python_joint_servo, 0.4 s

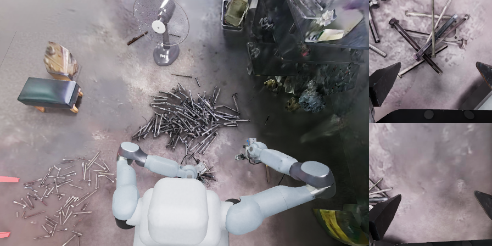R joints 53 25 -134 104 127 -31 23, 321 -406 203, 0 0 -100, 0 -100 0, 101. L joints 10 -71 77 -110 -111 32 -62, 209 -101 163, 9 -24 -97, -77 -63 8, 101. Camera 56 -19 1564, 36 2 -93, 4 -100 -1
right.servo_j([0.924, 0.437, -2.337, 1.819, 2.224, -0.536, 0.396])
right.gripper.move(0.101)
left.servo_j([0.179, -1.247, 1.345, -1.921, -1.930, 0.564, -1.087])
left.gripper.move(0.101)

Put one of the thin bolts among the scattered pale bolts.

right.gripper.move(0.098)
left.servo_j([0.178, -1.247, 1.348, -1.921, -1.926, 0.564, -1.086])
left.gripper.move(0.098)
